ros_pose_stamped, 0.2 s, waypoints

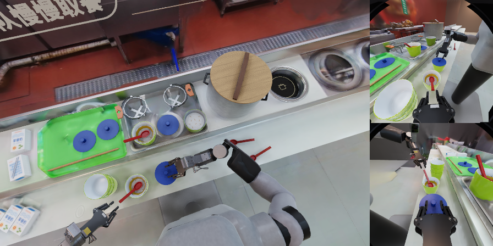R 270 52 3, 0 93 -37, 100 0 0, 40. L 202 321 22, 44 -75 -50, -87 -50 -1, 24. Camera 187 4 845, 32 -11 -94, -31 -95 0
right_pose: {position: {x: 0.2702, y: 0.0519, z: 0.0031}, orientation: {x: -0.585, y: -0.587, z: -0.397, w: 0.394}}
right_gripper: {position: 0.0403}
left_pose: {position: {x: 0.2017, y: 0.3208, z: 0.0223}, orientation: {x: 0.749, y: -0.435, z: 0.435, w: 0.248}}
left_gripper: {position: 0.0237}

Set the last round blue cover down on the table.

right_pose: {position: {x: 0.2696, y: 0.0587, z: -0.0039}, orientation: {x: -0.585, y: -0.589, z: -0.395, w: 0.393}}
right_gripper: {position: 0.0396}
left_pose: {position: {x: 0.2018, y: 0.3208, z: 0.0223}, orientation: {x: 0.749, y: -0.435, z: 0.435, w: 0.247}}
